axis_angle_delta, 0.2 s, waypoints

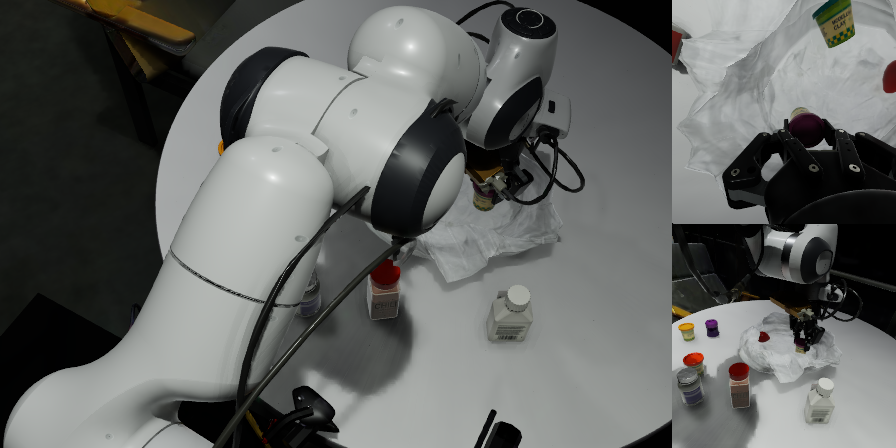R 690 -69 50, -1 0 -100, 48 88 0, 51. Camera -90 -233 1101, 48 27 -83, 48 -87 0

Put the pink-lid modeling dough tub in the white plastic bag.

position: -0.4 0.1 1.0; rotation: -0.17 -0.34 -0.93 1.0; gripper: 6.2
